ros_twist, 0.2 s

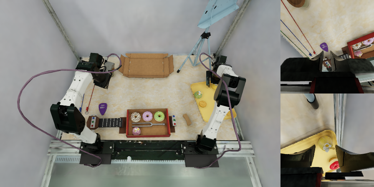R 434 -496 29, 28 -32 -90, -17 -94 29, 74. L 330 256 189, 34 -15 -93, -42 -91 0, 24. Camera -162 0 960, 50 4 -87, 1 -100 -4

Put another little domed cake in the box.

right_twist: {linear: {x: 0.001, y: -0.002, z: 0.000}, angular: {x: 0.00, y: -0.02, z: 0.00}}
right_gripper: {position: 0.075}
left_twist: {linear: {x: 0.000, y: 0.000, z: 0.000}, angular: {x: 0.00, y: 0.00, z: 0.00}}
left_gripper: {position: 0.024}
